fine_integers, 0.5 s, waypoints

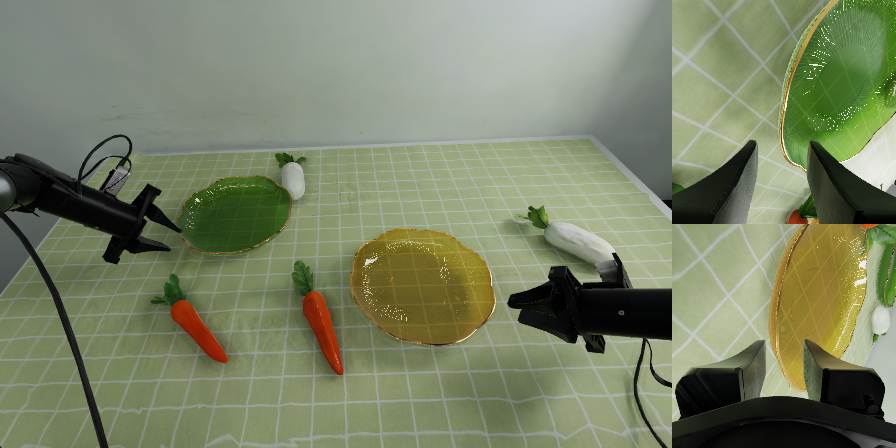R 264 -248 76, 43 63 -64, 35 54 77, 27. L 432 341 77, 30 -48 -83, 67 -51 54, 33. Camera -2 16 535, 70 2 -71, -1 -100 -4
26420,-24811,7628,7566,25206,11763,2704,43195,34101,7692,23155,10597,1041,3317

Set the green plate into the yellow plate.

28141,-22298,4361,7680,25206,11646,2620,44638,32169,3734,23225,10544,1252,3252
